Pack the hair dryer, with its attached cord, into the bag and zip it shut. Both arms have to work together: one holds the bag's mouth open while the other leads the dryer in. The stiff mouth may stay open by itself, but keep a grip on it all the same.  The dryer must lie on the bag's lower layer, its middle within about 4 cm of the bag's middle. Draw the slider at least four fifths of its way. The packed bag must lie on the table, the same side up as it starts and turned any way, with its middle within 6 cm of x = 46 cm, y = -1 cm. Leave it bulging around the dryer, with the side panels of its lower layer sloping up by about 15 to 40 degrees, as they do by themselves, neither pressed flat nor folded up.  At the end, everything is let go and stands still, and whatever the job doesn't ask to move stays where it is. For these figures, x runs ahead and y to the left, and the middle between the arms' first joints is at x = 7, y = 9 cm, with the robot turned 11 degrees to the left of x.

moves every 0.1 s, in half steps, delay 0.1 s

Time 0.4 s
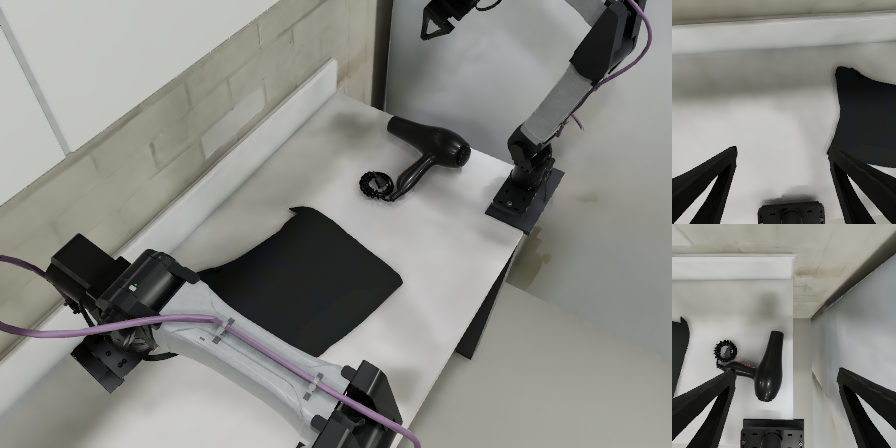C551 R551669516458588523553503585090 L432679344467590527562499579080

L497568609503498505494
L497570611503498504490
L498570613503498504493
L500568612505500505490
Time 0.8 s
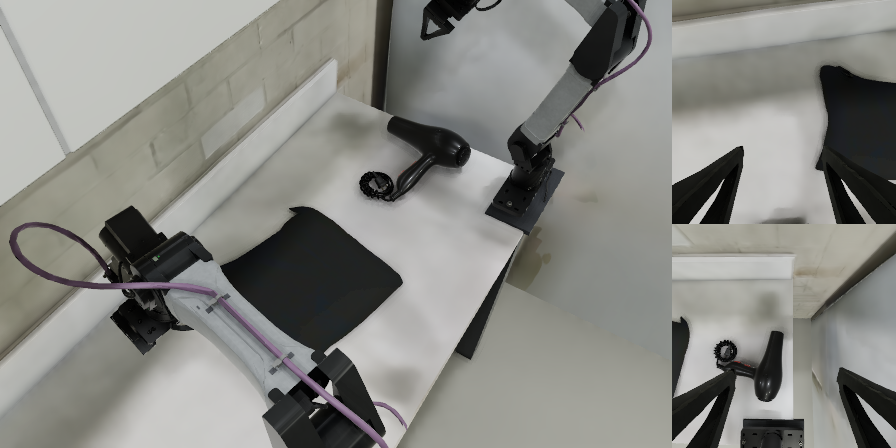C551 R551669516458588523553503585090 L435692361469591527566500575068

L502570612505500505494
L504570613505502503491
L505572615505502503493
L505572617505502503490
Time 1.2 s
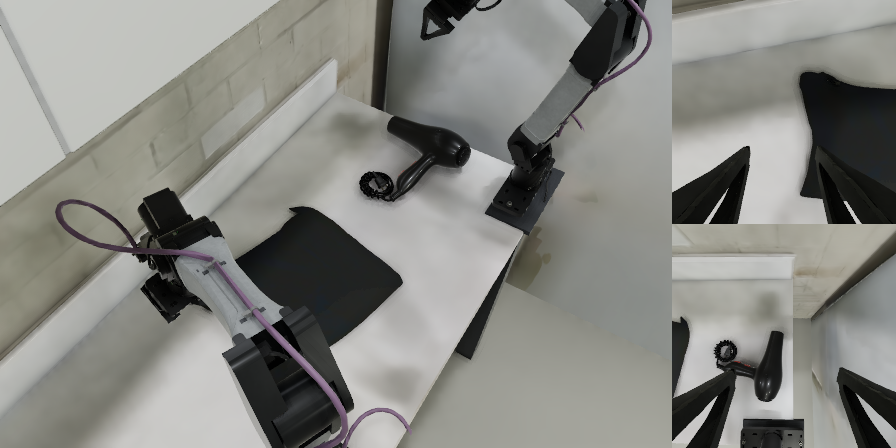C551 R551669516458588523553503585090 L438705378471591528570501572056

L505566619505504503493
L504558624507504505490
L503554626509504504493
L503548616509504504491
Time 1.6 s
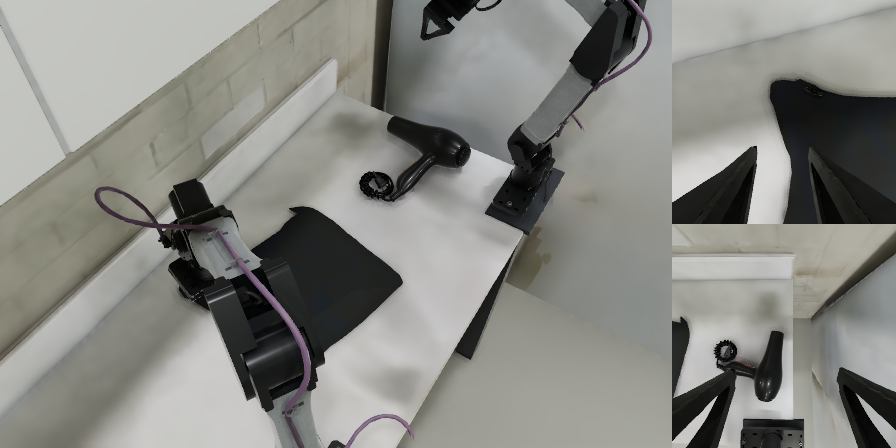C551 R551669516458588523553503585090 L441719395473592527573501568044

L504546601507504505494
L501532577505502503500
L500520559
L497506537
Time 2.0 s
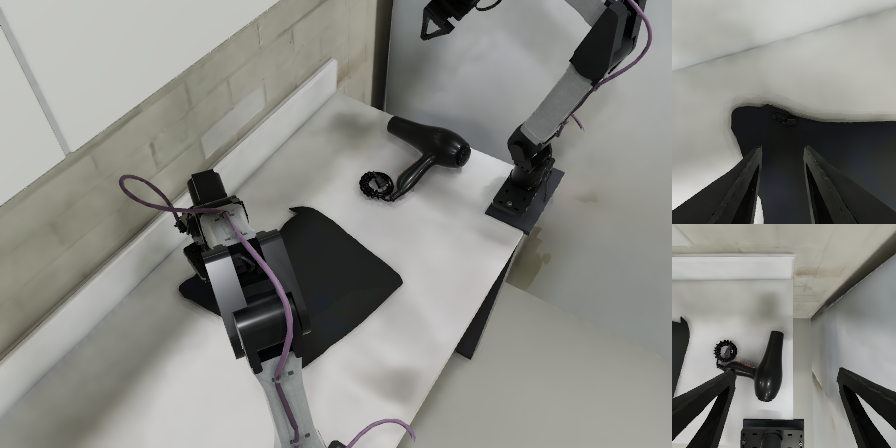C551 R551669516458588523553503585090 L442728410474592530576500565037

L496500521
L498498511
L498498509
L498498509
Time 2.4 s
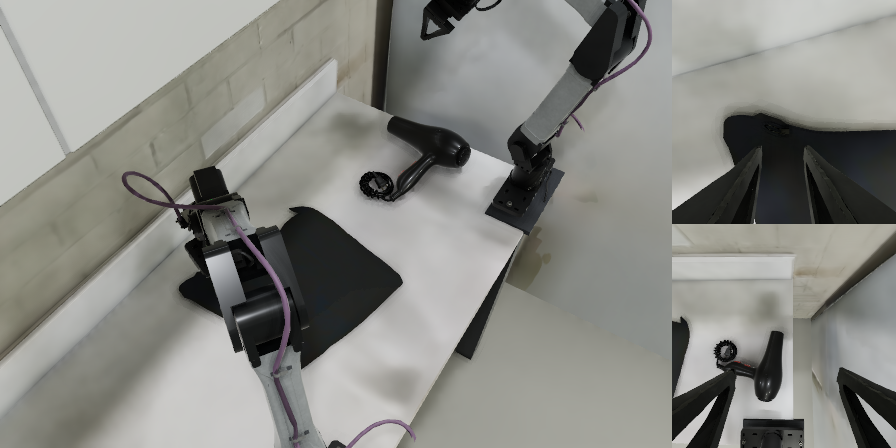C551 R551669516458588523553503585090 L442729412474591531576500565037

L500498508
L499500506
L500504502
L500504498
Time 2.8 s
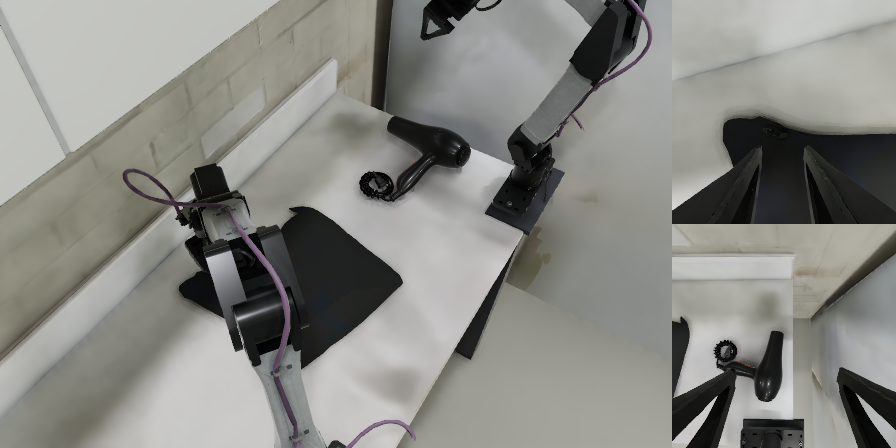C551 R551669516458588523553503585090 L442728413473591532575500566037

hold
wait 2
L502522500
L503546504500502500500
L503556504
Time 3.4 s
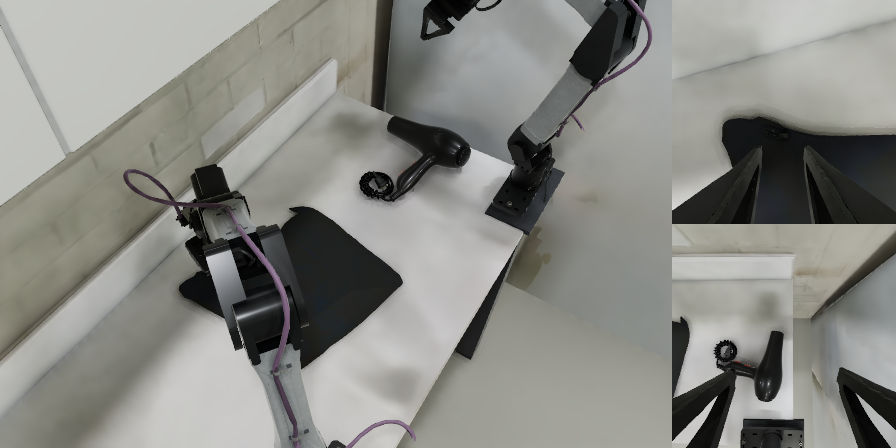C551 R551669516458588523553503585090 L441729414472591531575500566037

L504560499
L505552497
L504542499
L504530499
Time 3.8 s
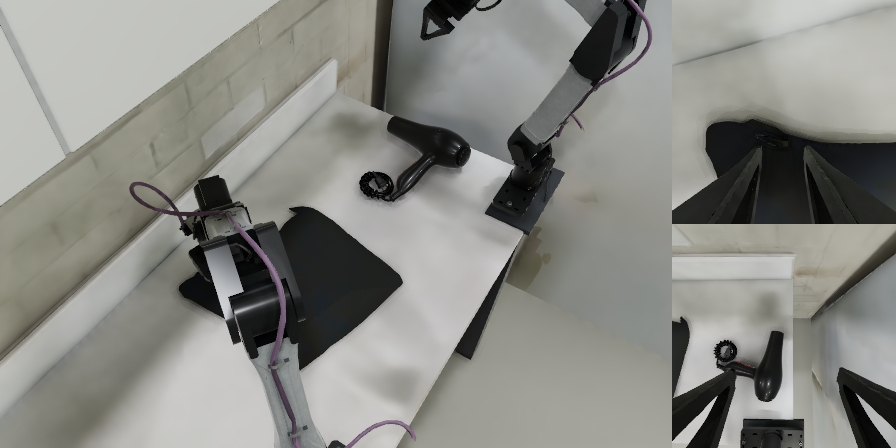C551 R551669516458588523553503585090 L442737414473591530575500566037

L504520499
L504514497
L503512495
L505514493498502500463
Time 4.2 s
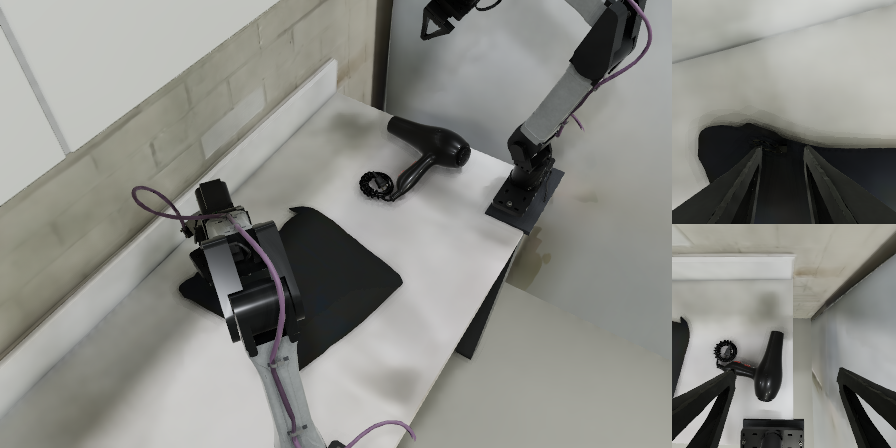C551 R551669516458588523553503585090 L441738414472591532575500566037

L505514493498502500463
L505512493498502498482
L505512493498502498482
L504512491496502499482
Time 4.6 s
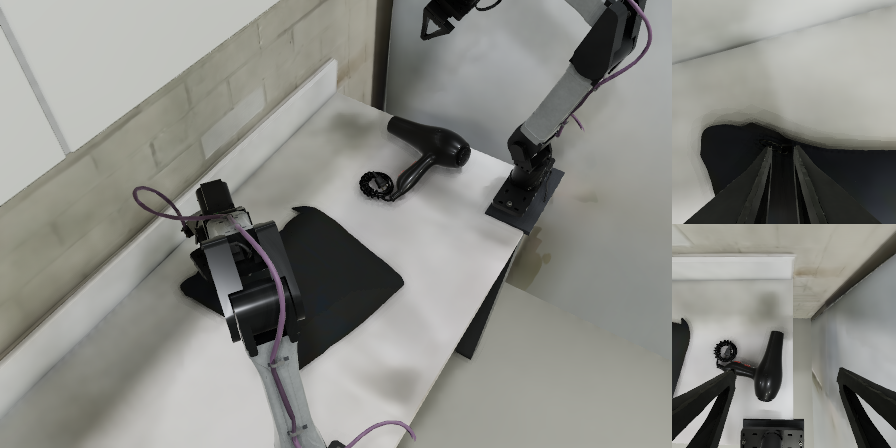C551 R551669516458588523553503585090 L442738415472590532575500566019

L502512491
L502510489
L502496489
L502480489
L502466489
L502452489
L500430492
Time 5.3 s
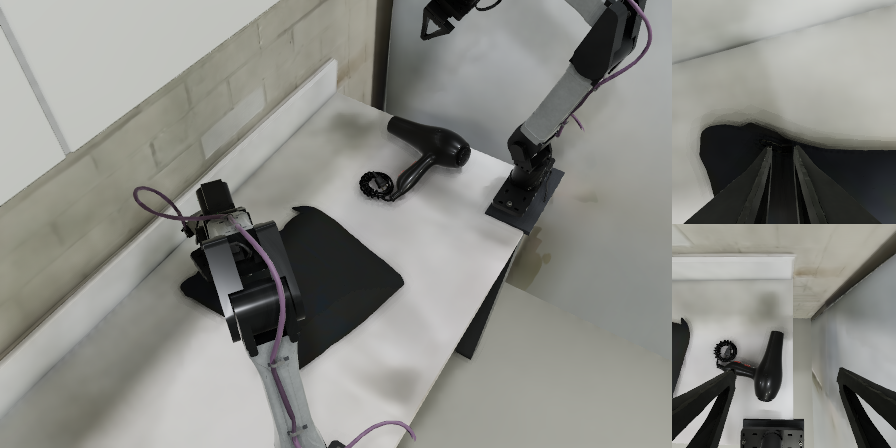C551 R551669516458588523553503585090 L442738415472591532576500565019

L501410496
L500414500
L497420507507500503490
L495432507509500504490
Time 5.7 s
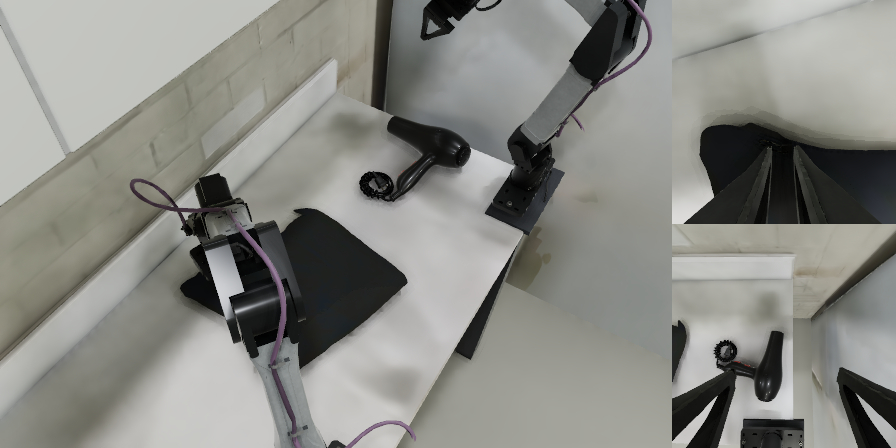C551 R551669516458588523553503585090 L443735413474593527576502565019

L496442509509500504490
L494442511511500504490
L494442513511500504490
L494446513511500504490
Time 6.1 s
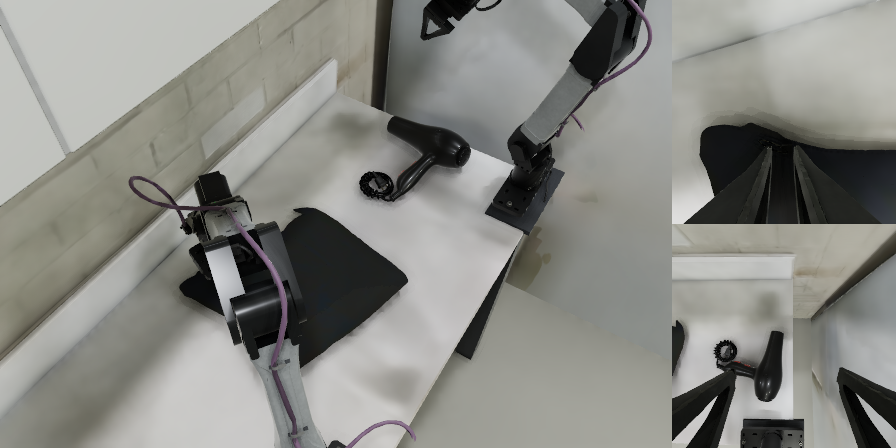C551 R551669516458588523553503585090 L443733412474593527576502565019

L494460513509500502490
L497484507
hold
L501510496
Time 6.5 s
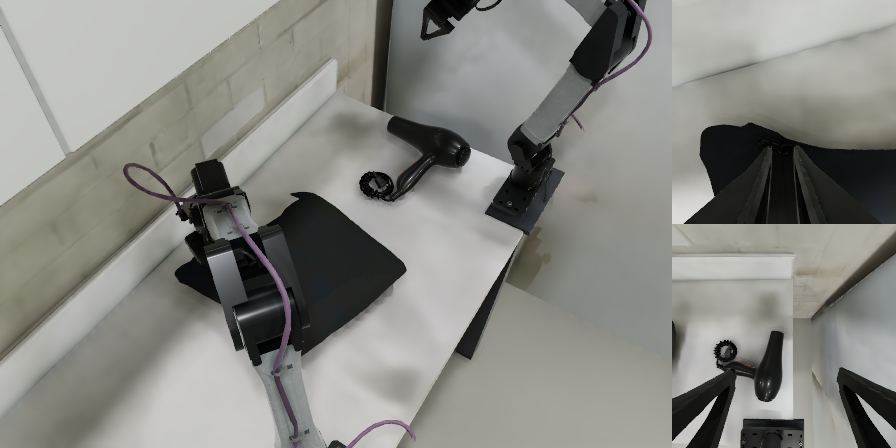C551 R551669516458588523553503585090 L442726414472591532576500565019

L501510496
L502508498
L502508498
L500508498
L500508498
L502508498
L502508500
L502508500
L504508509498514498490
L508508521498526498490
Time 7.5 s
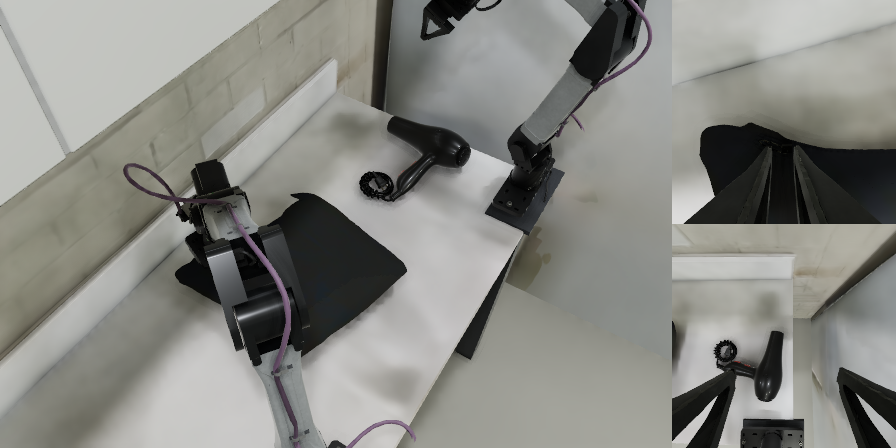C551 R551669516458588523553503585090 L442726414472591532576500565019

L516508538498544500490
L523506553500558500490
L532504557500566500490
L540504555500572500490
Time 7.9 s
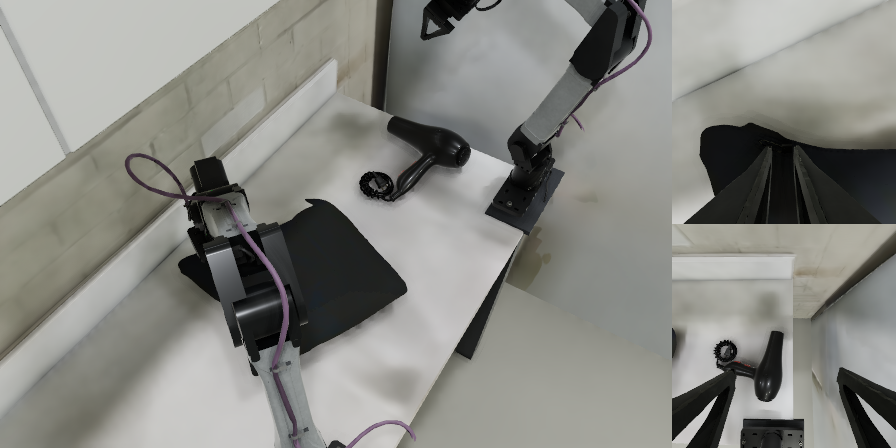C551 R551669516458588523553503585090 L444727419479591536587501549019

L551504551500574498490
L560506545498574498490
L573512539498576498490
L582516533498578498490
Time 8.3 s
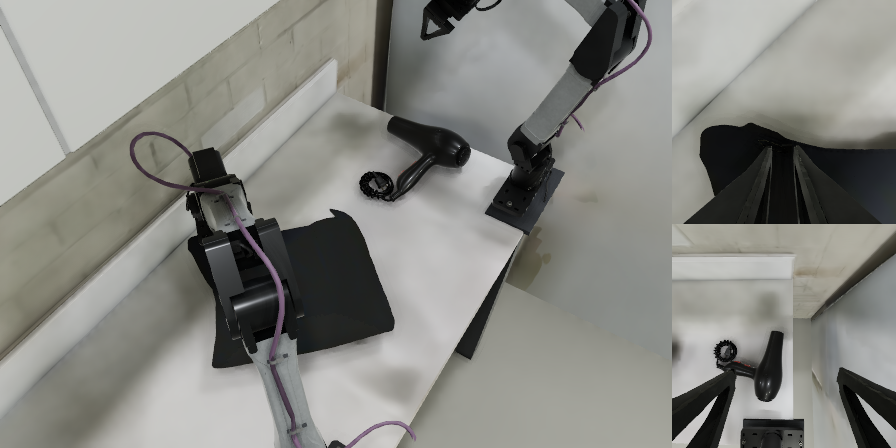C551 R551669516458588523553503585090 L449726426492591541598501518019

L589520525497578496490
L589522519497578496490
L586520512497572496490
L585520506499568496490
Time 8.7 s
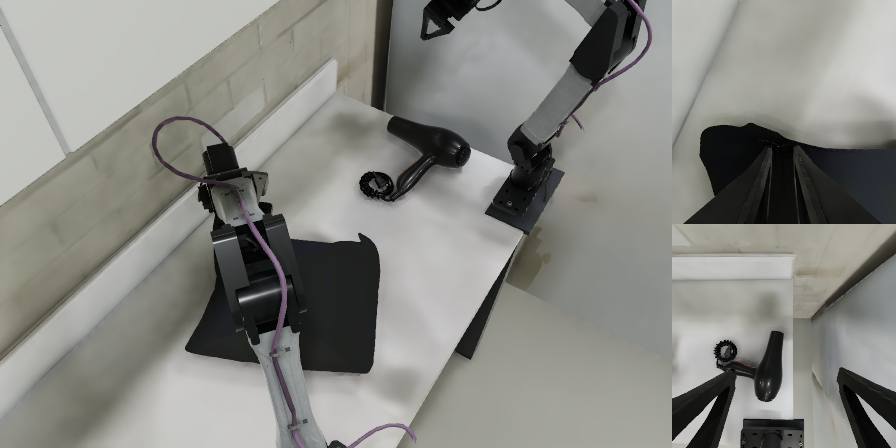C551 R551669516458588523553503585090 L461728430507591541598500482019

L573520500499556496490
L561520498499546496490
L540530498497530496490
L526542499497520496490
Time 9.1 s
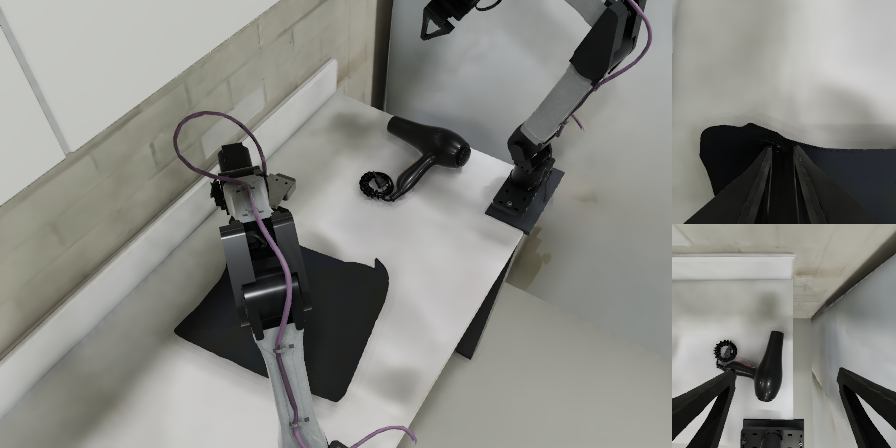C551 R551669516458588523553503585090 L471730430517591538590501457019

L518546498497510495490
L514546499497506495490
L514536497499504494490
L512528500499504494490
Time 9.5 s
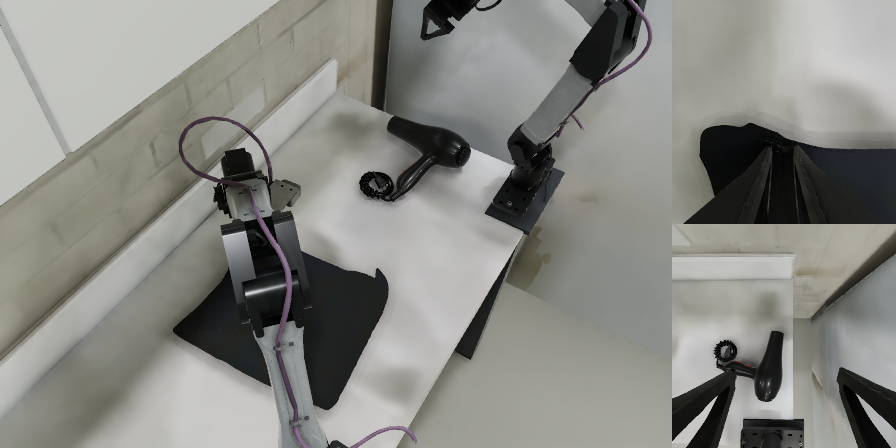C551 R551669516458588523553503585090 L472734430519591536588500453019

L512520500499504494518
L513516502499504496518
L510518500499504496516
L510516500
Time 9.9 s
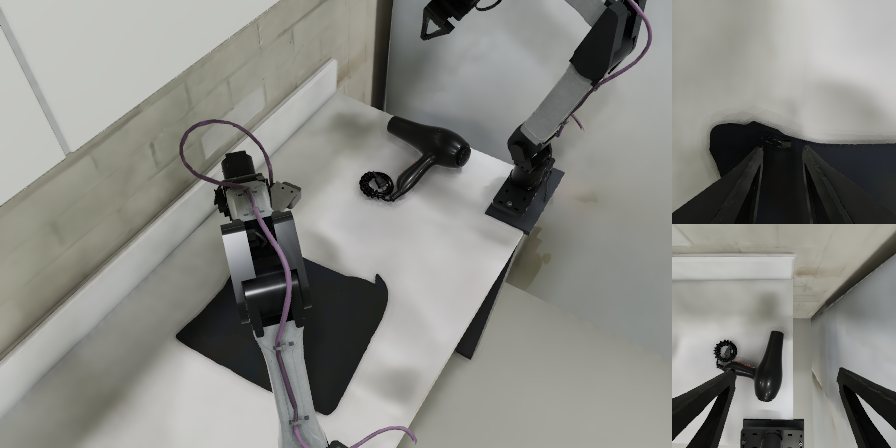C551 R551669516458588523553503585090 L472735430520591536588500452035

L510518500
L510516498
L507510496
L504502499
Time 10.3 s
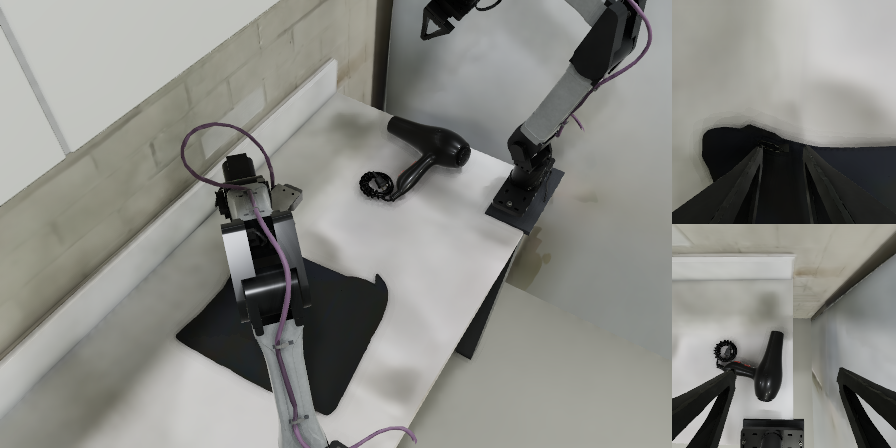C551 R551669516458588523553503585090 L473737430521591536587498451036

hold
L498496502
L498496502
L498496502
L498496502
L498496502
L498496502
L498496502
hold
L498496502
hold
L498482502
L498468502
L500456500
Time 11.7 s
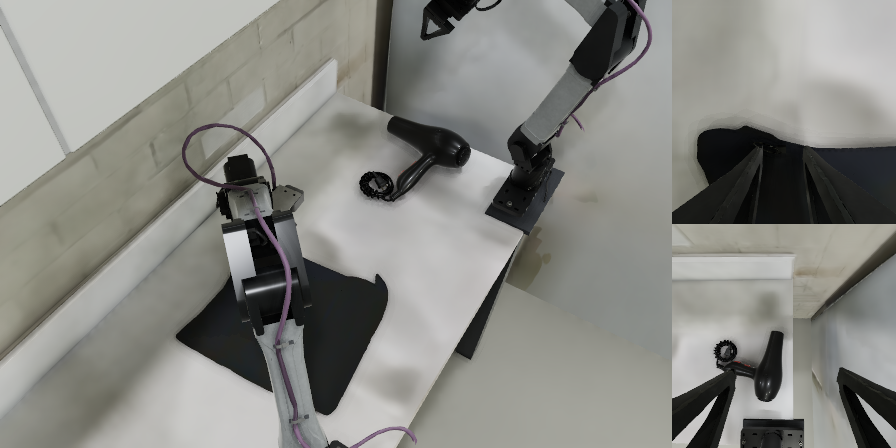C551 R551669516458588523553503585090 L474737430522591536587498451036

L502450498
L503458493498480498500
L503462495498460500500
L501466496498442500500
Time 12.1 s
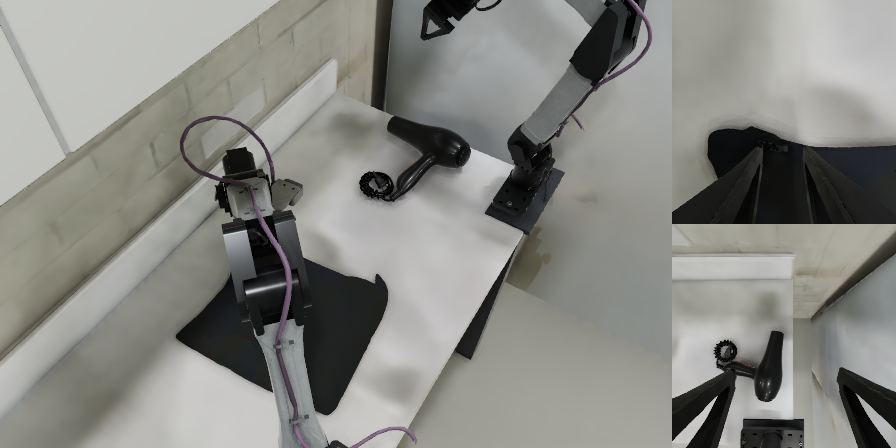C551 R551669516458588523553503585090 L474734431521591535589497454036

L497466496500432502500
L488466502505426503500
L483468505505422505500
L481470506505420505500
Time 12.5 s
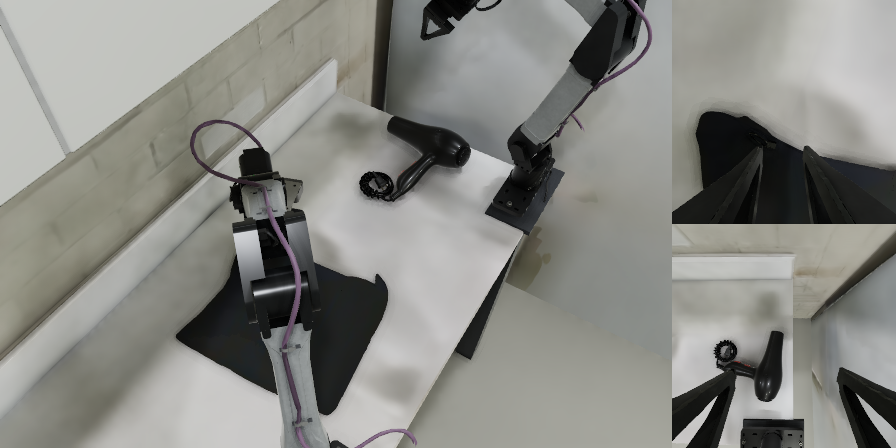C551 R551669516458588523553503585090 L476733430512592536598496479036

L481468506507420505500
L480470504507420505495
L480468502507418507495
L480468500507418507500
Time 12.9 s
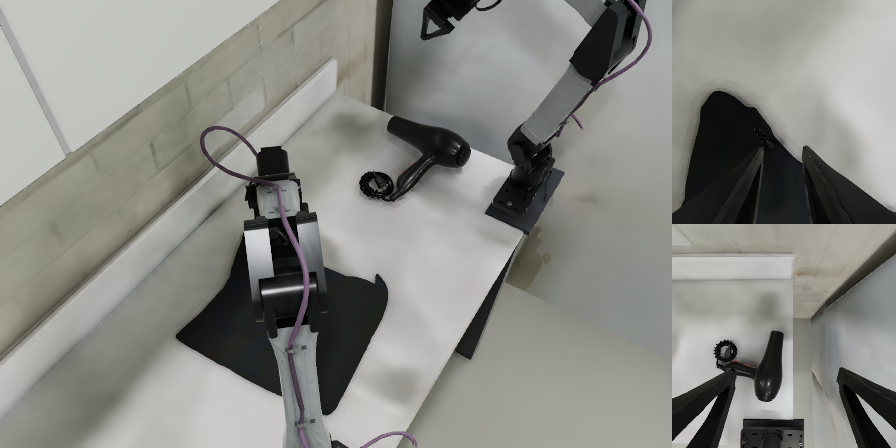C551 R551669516458588523553503585090 L476734431498593537599497513033

L480466500505418507500
L478466500505418507500
L476470501505418507500
L476490493499418506500
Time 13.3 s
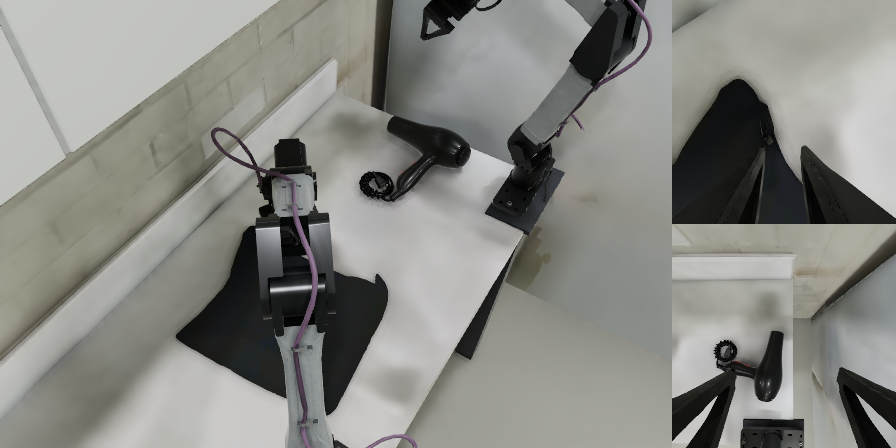C551 R551669516458588523553503585090 L475729432484592536589498546031

L478508482493418505500
L479516476491424504500
L480512471491430506500
L480506471491442508500
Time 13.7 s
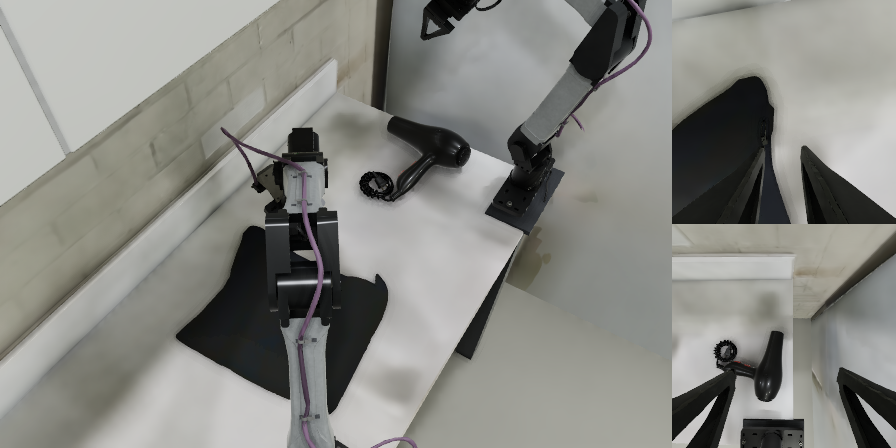C551 R551669516458588523553503585090 L475729434473592529568497573031

L480502473493454507500
L480504473494468509500
L481504475492478510500
L482504479494486509500
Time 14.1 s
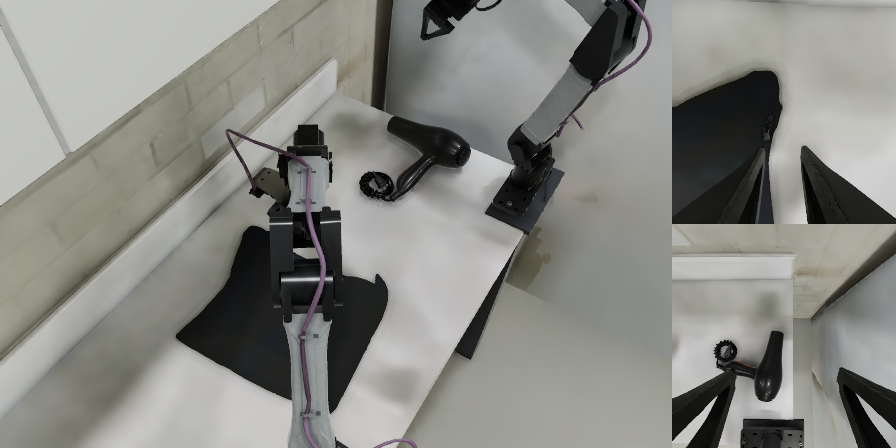C551 R551669516458588523553503585090 L474728433469592523554497584031

L485504485494490509500
L485504485494492509500
L485504485494492509500
L487504488495494507500
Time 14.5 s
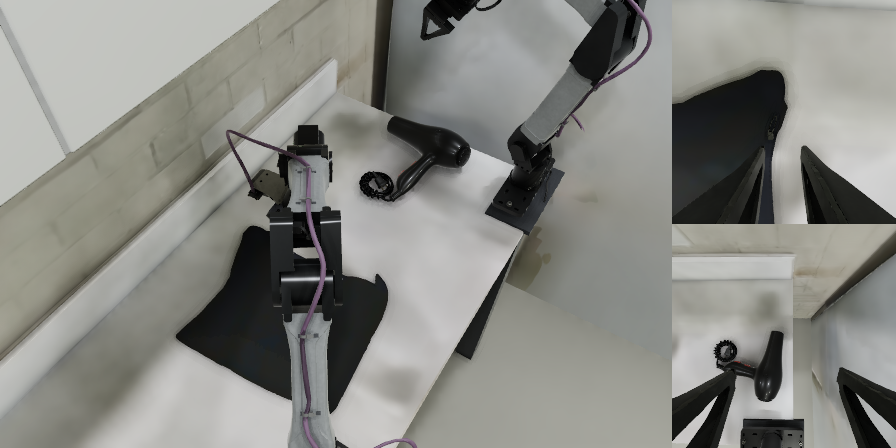C551 R551669516458588523553503585090 L473729432467592521551498586031

L490502492497496505500
L495500497
hold
hold
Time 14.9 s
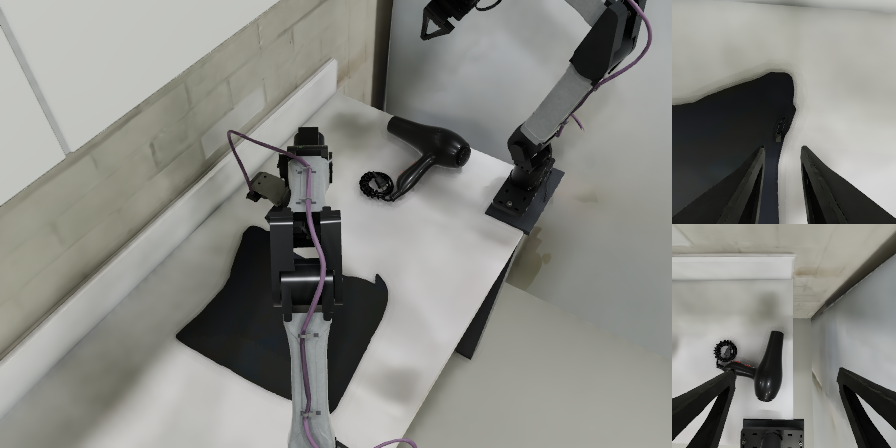C551 R551669516458588523553503585090 L472729431464591519549501587031

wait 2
L498518498
L493536495
L491550494
L488556492
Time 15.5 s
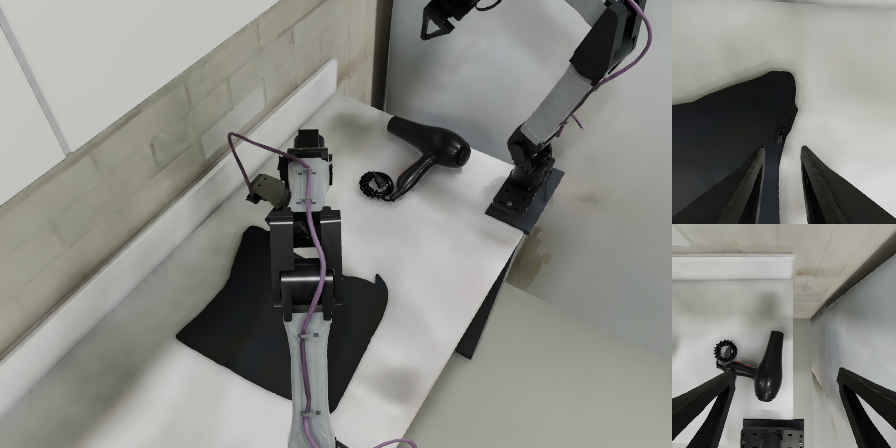C551 R551669516458588523553503585090 L472731430464591518549502587031

L490546500
L493540504
L495536505
L494536501
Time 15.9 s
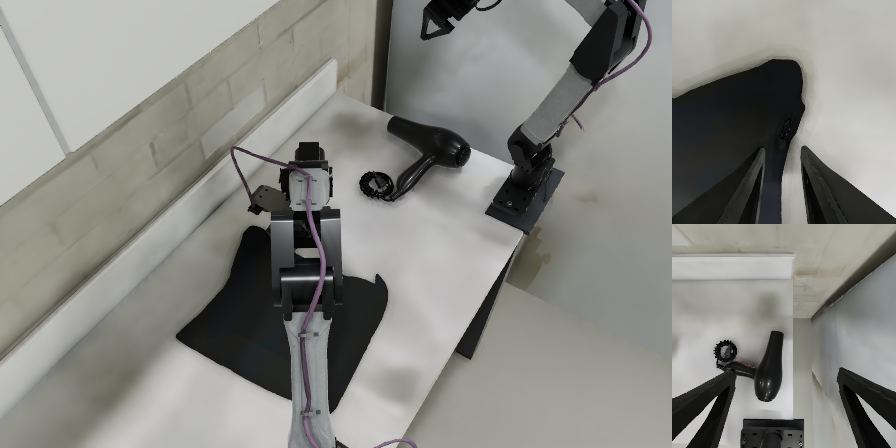C551 R551669516458588523553503585090 L472737429464591518549502587031

L494530499
L493522497
L493520497
L493520497
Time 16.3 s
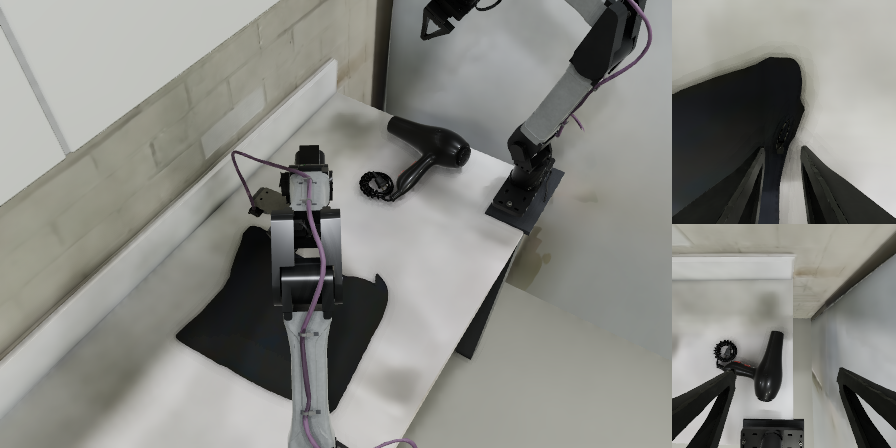C551 R551669516458588523553503585090 L472739430464591519549502587031

L493520497500500500469
L495518497500500500469
L500518502501500496488
L504520497499502494492
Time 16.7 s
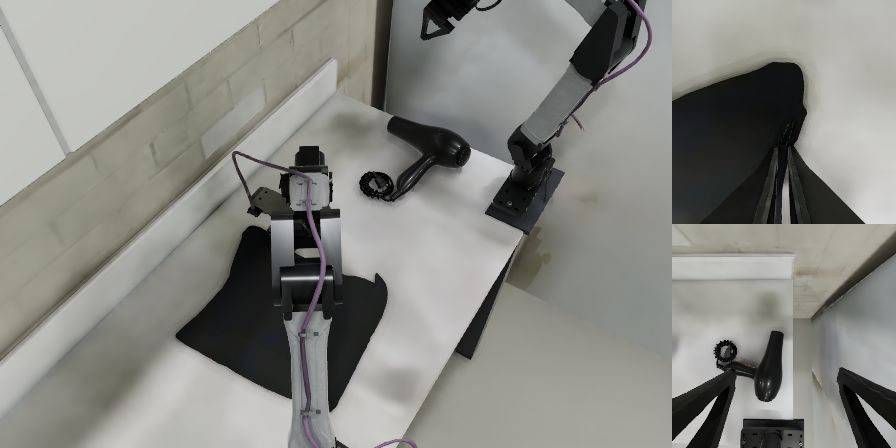C551 R551669516458588523553503585090 L471739430461590519549502587009

L505518495497502495492
L505518495497502495492
L505518495496502493492
L505518495496502493492
L505502495497502495492
L503486495497502495492
L503468495497502495492
L503450495497502495492
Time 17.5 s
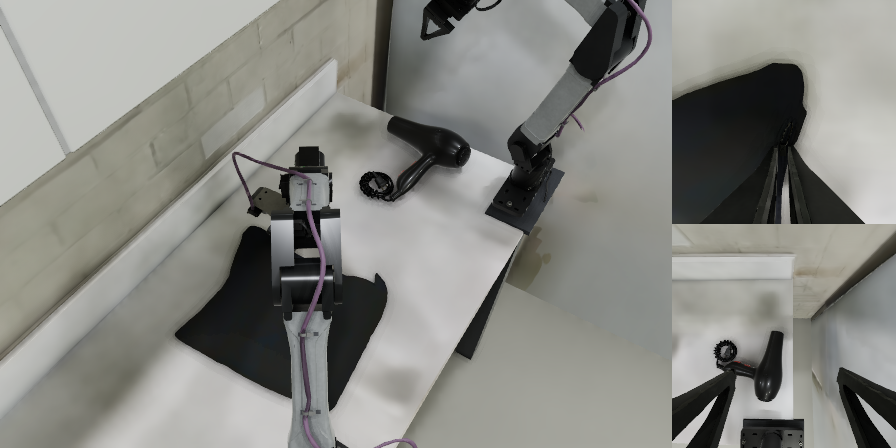C551 R551669516458588523553503585090 L471739430461590520548502587009

L504428497
L505408497
L504416497
L501430496
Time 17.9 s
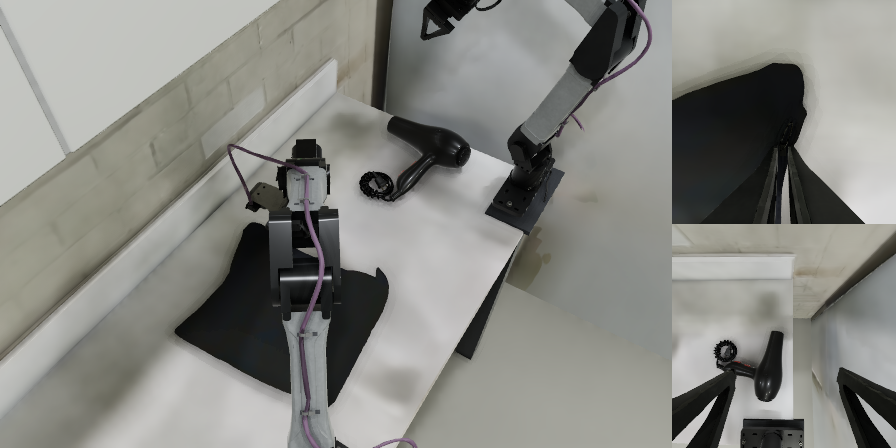C551 R551669516458588523553503585090 L471735431464591519549501587009

L500446492
L501448494
L500446500
L500446502
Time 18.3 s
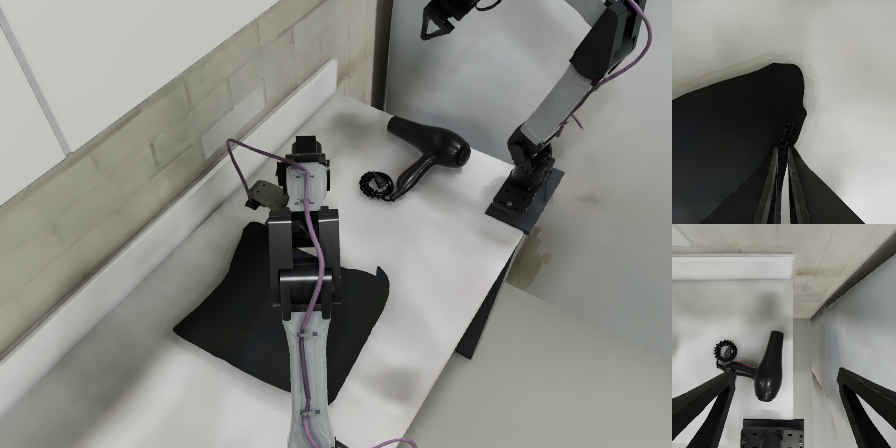C551 R551669516458588523553503585090 L471734429464592517549503587009

L500448502507500503492
L500456502507500503492
L500466502
L498482502
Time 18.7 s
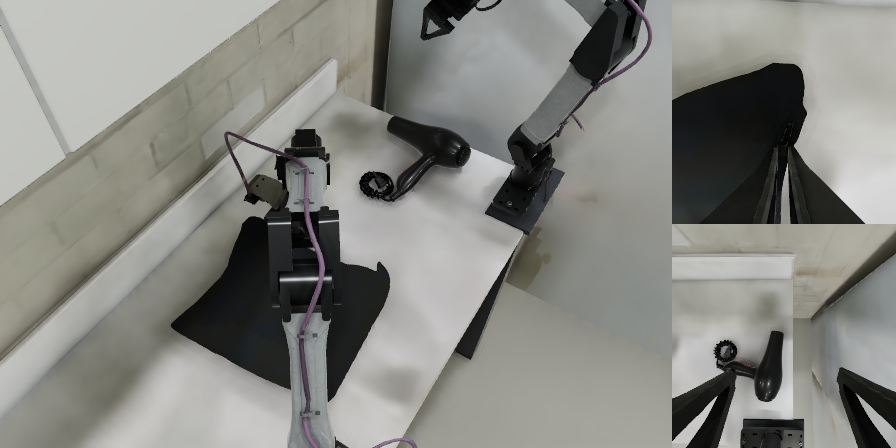C551 R551669516458588523553503585090 L471729430464592518549502587009

L496496501
L498506498
L498506500
L498506500
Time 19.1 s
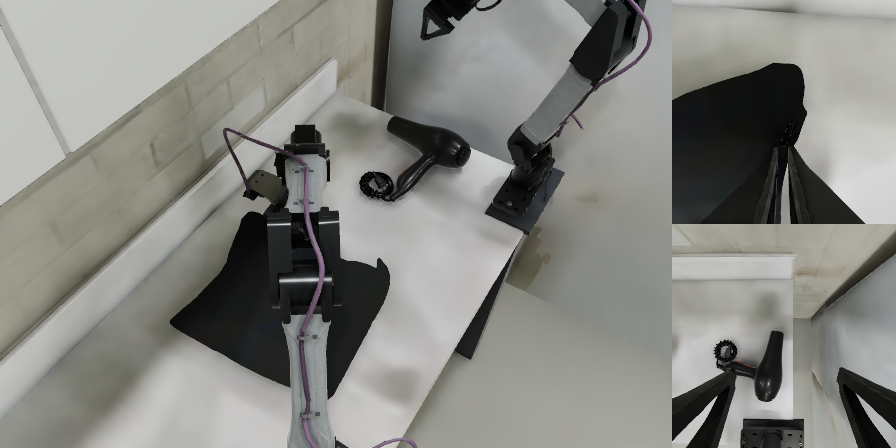C551 R551669516458588523553503585090 L471727430464591519549501587009

L498506500
L498506500
L500506500
L500506500
L500506500
L500506500
L517506505500512498492
L537506511500526498492
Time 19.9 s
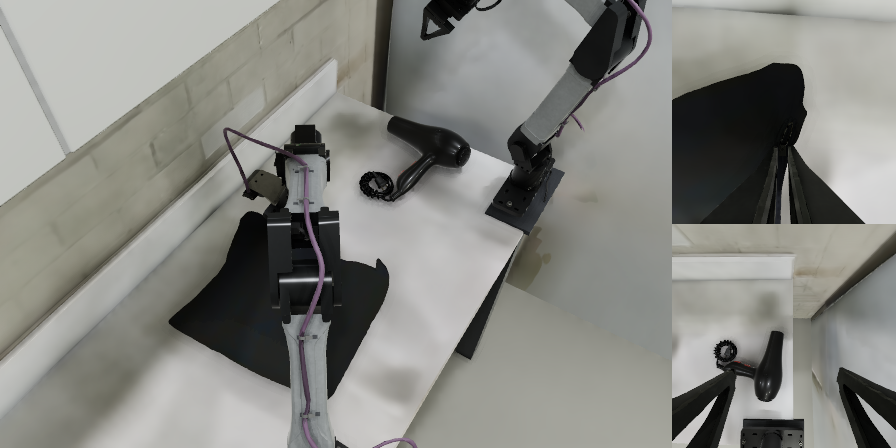C551 R551669516458588523553503585090 L471727430463591519549501587009

L561506519498546498492
L587498530500564498492
L601490537503574495492
L603482539505578495492
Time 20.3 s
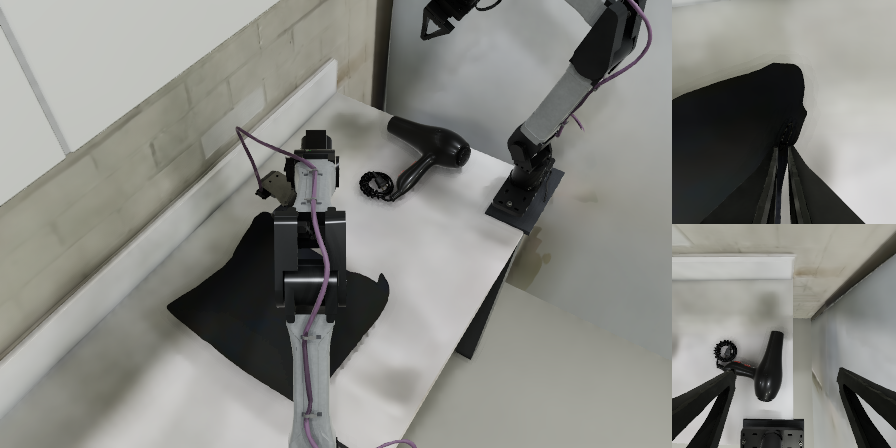C551 R551669516458588523553503585090 L478730431467592523565505576009

L595480536507580495492
L588480533507580495492
L583482528505582495492
L583482526505582495492
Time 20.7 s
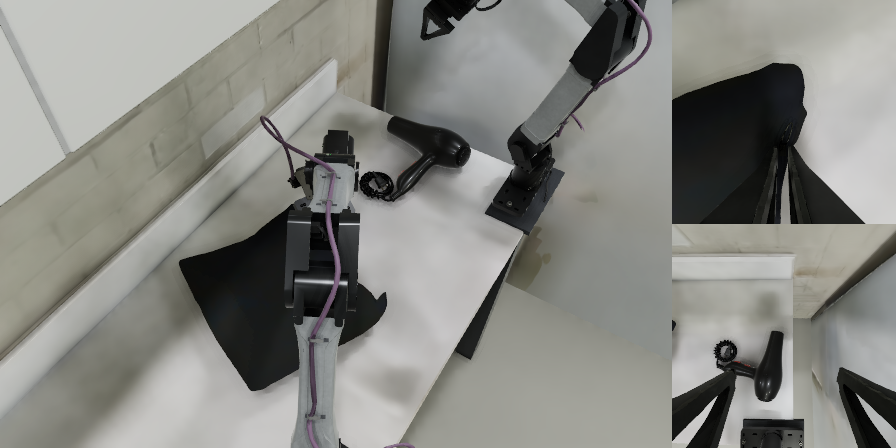C551 R551669516458588523553503585090 L491730435478592532588504547009

L580488521505584493492
L576492515505584493492
L567494511507584493492
L563496510507584493492
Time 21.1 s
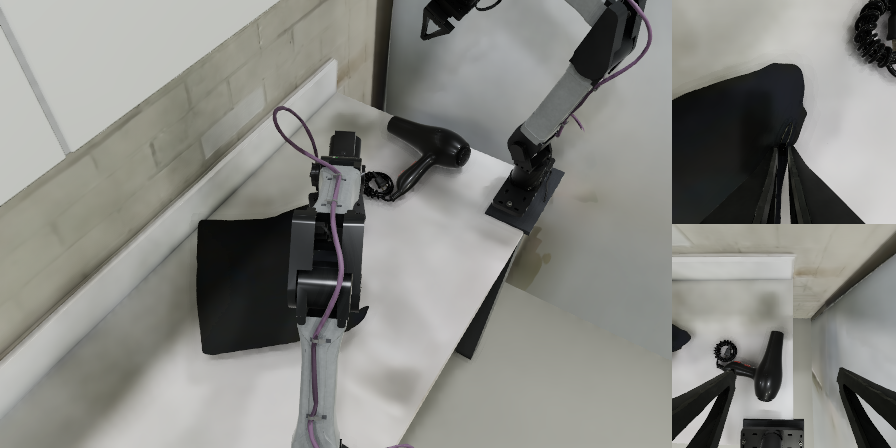C551 R551669516458588523553503585090 L500732437493593535599503511009

L553496510509582492492
L545494509509578492492
L535500509509564492492
L524506507507554493492
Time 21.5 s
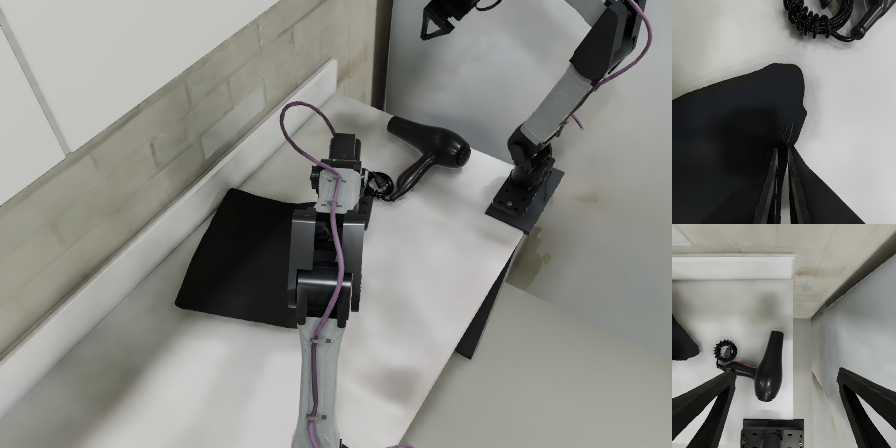C551 R551669516458588523553503585090 L507733436507593535597502475009

L514520509507536493492
L510534510504522491492
L512542508502512491492
L511548506500508492492
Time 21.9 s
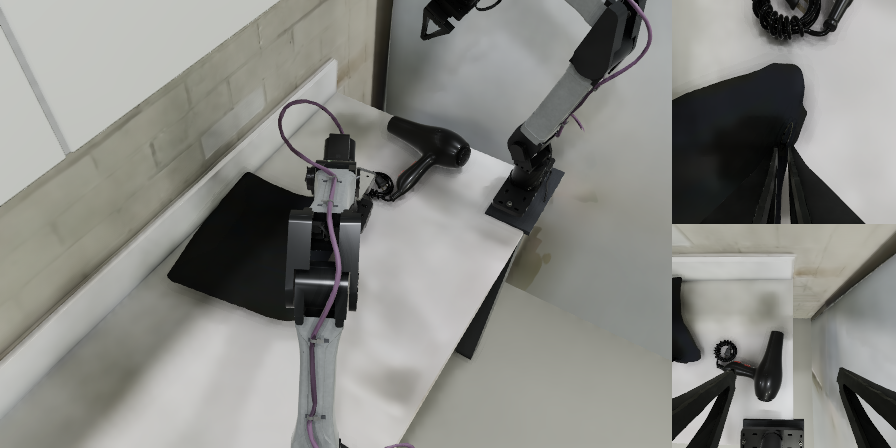C551 R551669516458588523553503585090 L508733437514593535591502460009

L511544506500506492492
L511536506500506492492
L511528506500504492519
L511524506500504492519
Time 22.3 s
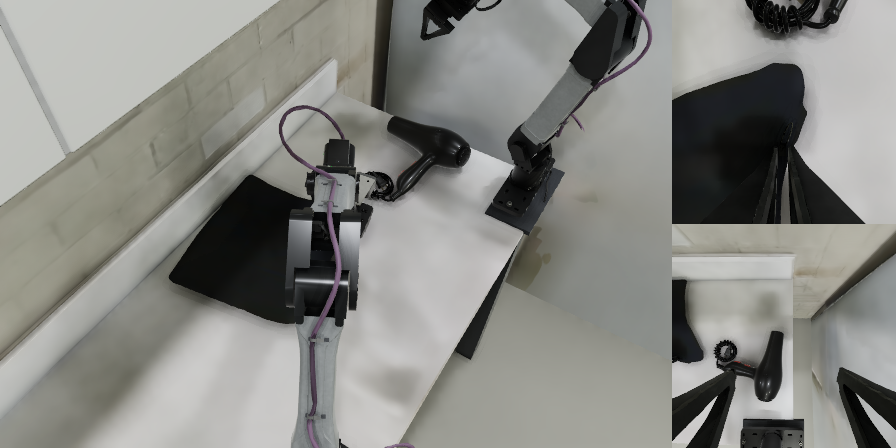C551 R551669516458588523553503585090 L508736437514592536591502458010

L509524504500504492515
L511524504498504492500
L508524500496504493500
L506520499497502495500
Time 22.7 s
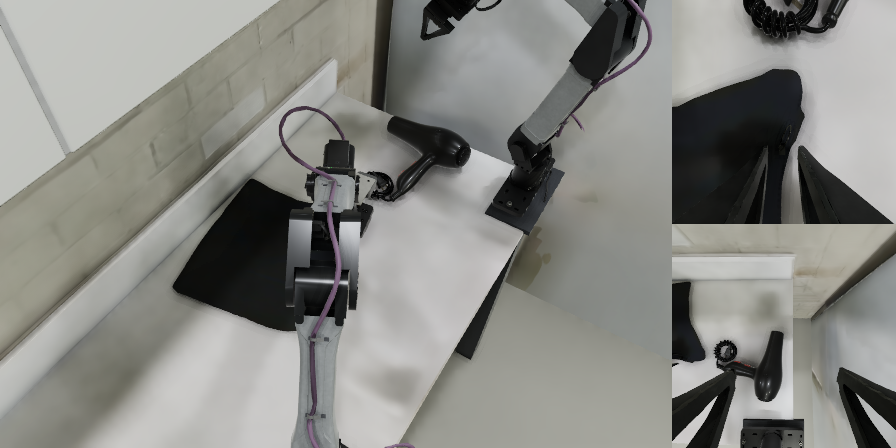C551 R551669516458588523553503585090 L509737437516592536590501457026

L504506501
L503498504
hold
hold
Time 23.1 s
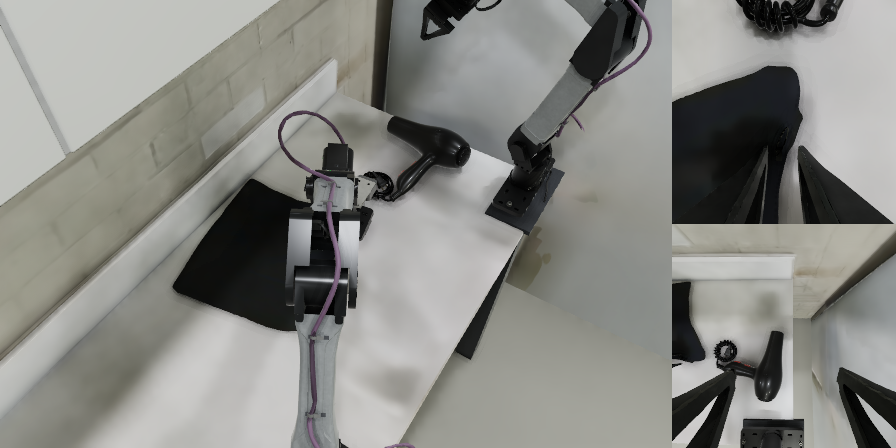C551 R551669516458588523553503585090 L509739437518592535590499457026

hold
L500468498
L497438496
L495426487506484491500
L494420479514470479500
R491522465503500505494 L489420467520456467507
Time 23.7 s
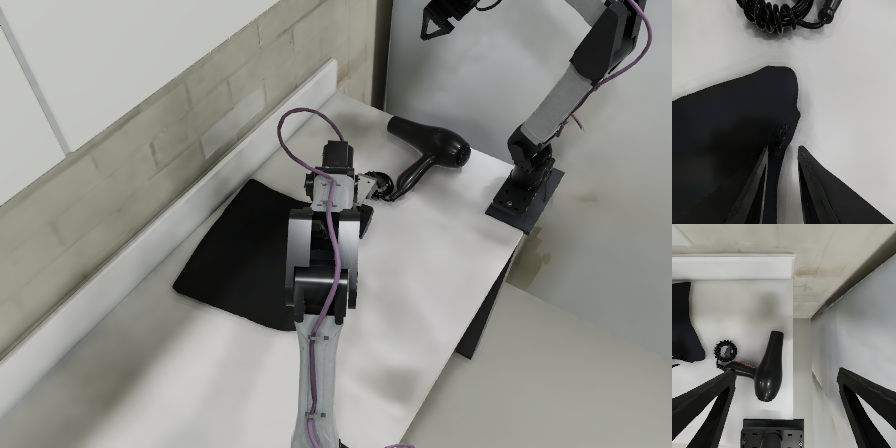C551 R551669516458588523553503585090 L509737435519592534591497459026

R482544432509498513494 L489416474527446462507
R477560405512498518491 L489414486533442459507
R474550409515502526494 L492416491536440456500
R466544423518510529492 L493418493538438456505
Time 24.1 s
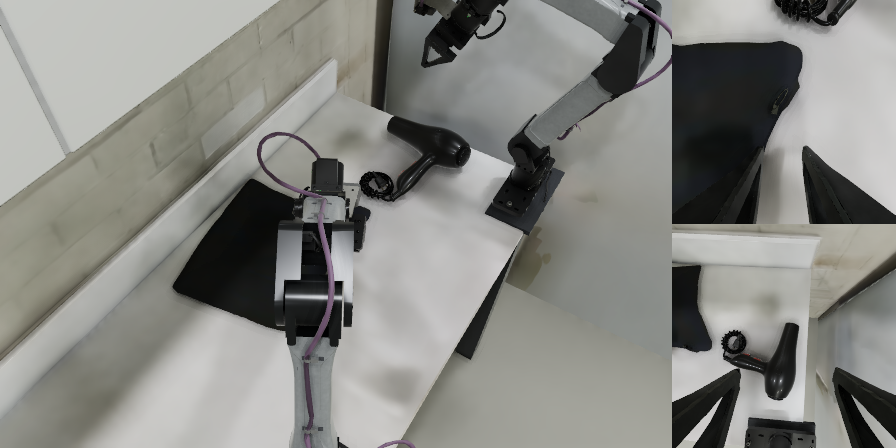C551 R550679502454587521547504588081 L507732426523587543597484482035

R461546428518514531494 L491418494538438456500
R459548429516516531491 L489420496538436456506
R460546432517518533494 L487420496540436455500
R459542435515522536492 L483426497540434455505
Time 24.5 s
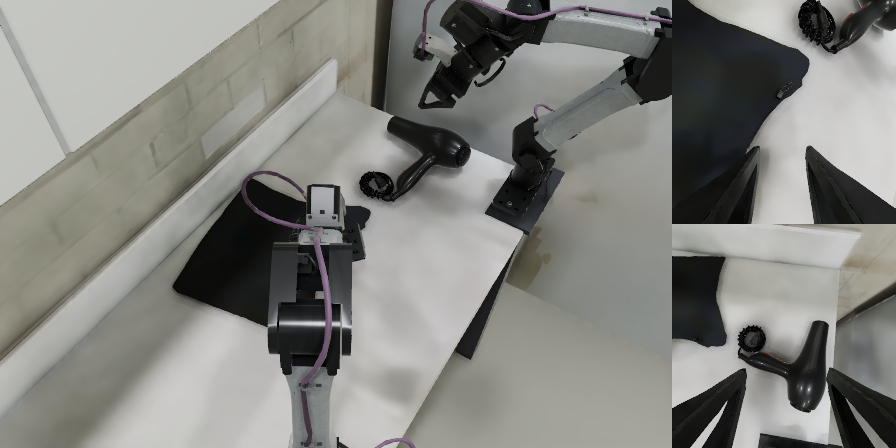C551 R546691484445581522540502592070 L506729420523578558594466508041

R459540435515524536494 L481432496540434457500
R459538435514524538491 L482436500540434457505
R458538433514526540494 L480440502540432457500
R458540431512524540491 L484442501540434457505
